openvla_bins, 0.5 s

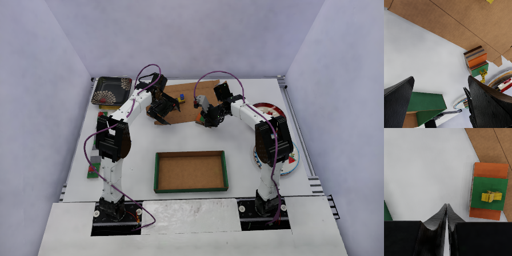R 66 -17 1033, -65 28 71, 30 -76 57, 0. L -94 -57 1034, 25 29 93, 59 -80 9, 76. Camera 953, 1 -51 -86

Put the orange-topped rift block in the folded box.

134 137 127 119 133 127 0 128 128 128 128 128 128 210
